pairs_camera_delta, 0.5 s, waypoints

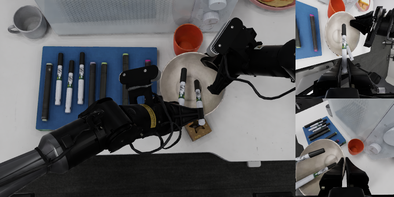R 135 -87 747, -56 -11 82, 56 -79 27, 6. L 62 34 678, 54 -1 84, 83 -13 -54, 13. Camera 856, 0 -23 -97

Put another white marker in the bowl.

R: position x=+0 y=+0 z=+0 grip=-6 | L: position x=+19 y=-3 z=+4 rotation rx=-13.1 ry=-0.7 rz=+0.1 grip=-13
